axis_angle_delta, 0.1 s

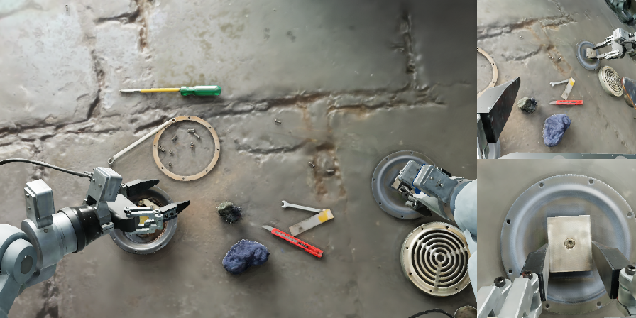R 425 -324 35, 30 18 -94, 87 -46 19, 39. L 332 122 257, 48 -73 -49, -45 -68 58, 89. Camera 136 -5 1332, 24 2 -97, 8 -100 0

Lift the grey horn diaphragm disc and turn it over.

right gripper: 0.0
left position: 1.2 -1.6 0.6; rotation: -0.78 0.31 -0.55 9.0; gripper: 8.2
